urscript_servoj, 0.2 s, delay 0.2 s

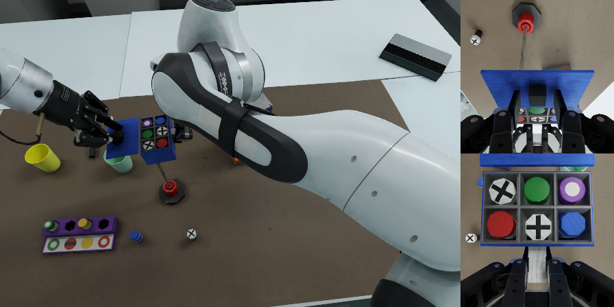R joints 51 24 -19 -75 25 107 -65, 534 92 268, -4 34 -94, 100 9 -1, 19. L joints -18 -10 6 -113 -29 108 -96, 521 227 315, 4 -49 -87, 100 9 -1, 40. Camera 145 -5 810, 51 -5 -86, -10 -99 0
servoj([0.8945, 0.4204, -0.3370, -1.3148, 0.4418, 1.8726, -1.1365]) # right
rq_move(199) # right
servoj([-0.3206, -0.1741, 0.1041, -1.9645, -0.5048, 1.8902, -1.6675]) # left
rq_move(140) # left

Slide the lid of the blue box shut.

rq_move(255) # right
servoj([-0.3210, -0.1766, 0.1071, -1.9642, -0.5158, 1.8885, -1.6465]) # left
